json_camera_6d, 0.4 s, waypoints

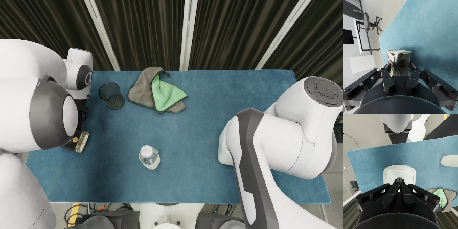R 259 90 651, 0 40 92, -99 -15 6, 1. L -400 68 855, -23 91 35, 21 -31 93, 58. Camera 869, 0 -39 -92
{"right": {"position": [0.259, 0.090, 0.651], "rotation": [-0.163, 0.904, -0.396, -0.987, -0.151, 0.062], "gripper": 0.001}, "left": {"position": [-0.400, 0.068, 0.855], "rotation": [-0.950, -0.287, 0.124, 0.213, -0.305, 0.928], "gripper": 0.058}}

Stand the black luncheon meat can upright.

{"right": {"position": [0.259, 0.090, 0.652], "rotation": [-0.163, 0.904, -0.395, -0.987, -0.151, 0.062], "gripper": 0.000}, "left": {"position": [-0.399, 0.059, 0.840], "rotation": [-0.952, -0.280, 0.122, 0.268, -0.578, 0.771], "gripper": 0.018}}
